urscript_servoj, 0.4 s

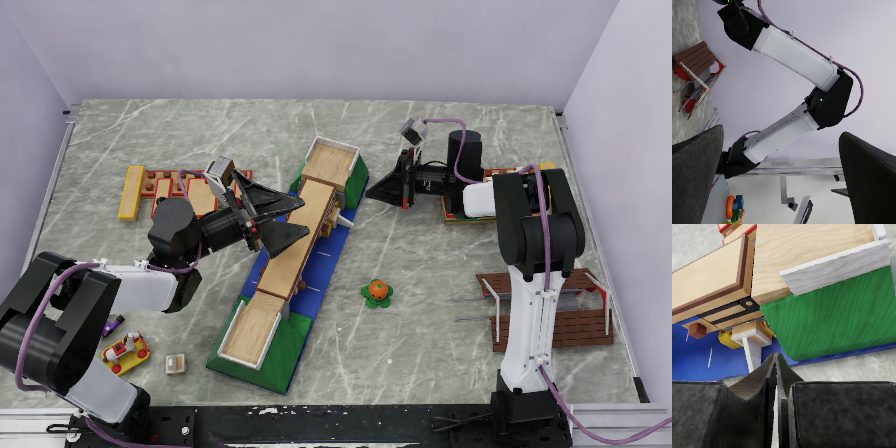R joints 6 126 67 29 -66 2, 443 -101 70, 26 95 -19, 82 -32 -47, 0. L joints -24 89 28 64 40 -94, 286 37 229, 45 -89 7, -2 7 100, 85. Camera -189 9 974, 52 -4 -85, -2 -100 3
servoj([0.1044, 2.2045, 1.1710, 0.5098, -1.1513, 0.0324]) # right
rq_move(255) # right
servoj([-0.4196, 1.5607, 0.4849, 1.1240, 0.7065, -1.6394]) # left
rq_move(6) # left

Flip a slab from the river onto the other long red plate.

servoj([-0.4291, 1.2839, 0.4890, 0.5055, 0.6351, -1.4300]) # left
rq_move(0) # left
